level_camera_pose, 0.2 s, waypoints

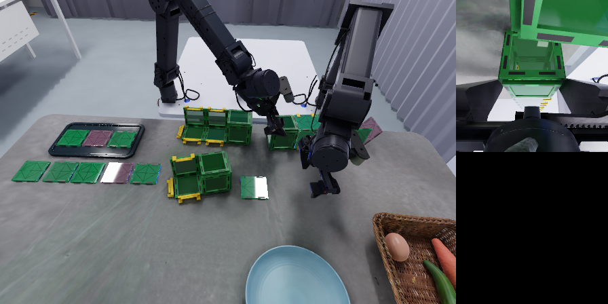R 170 482 575, 66 75 4, -6 0 100, 81. L 219 498 371, 0 100 2, -1 -2 100, 86. Camera 560, 1 73 69, 100 -1 0
R542621394566575504494500600081 L555624343500600502499498600086

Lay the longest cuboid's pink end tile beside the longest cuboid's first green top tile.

R542621394566575503494500600050 L563621344499600500499500600088
